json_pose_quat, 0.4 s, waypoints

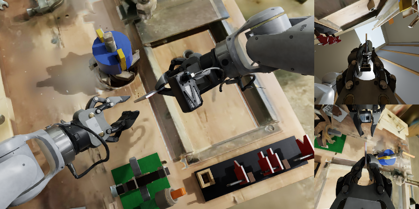R 447 -34 198, 7 84 -54, 90 18 39, 5. L 427 42 212, 34 -86 -37, 90 19 39, 22. Camera 223 42 798, 30 -9 -95, -29 -96 0
{"right": {"position": [0.447, -0.034, 0.198], "rotation": [0.229, -0.482, -0.734, -0.419], "gripper": 0.005}, "left": {"position": [0.427, 0.042, 0.212], "rotation": [0.522, 0.602, 0.567, -0.207], "gripper": 0.022}}

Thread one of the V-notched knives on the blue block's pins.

{"right": {"position": [0.447, -0.035, 0.198], "rotation": [0.231, -0.479, -0.736, -0.419], "gripper": 0.000}, "left": {"position": [0.433, 0.020, 0.203], "rotation": [0.517, 0.606, 0.567, -0.211]}}
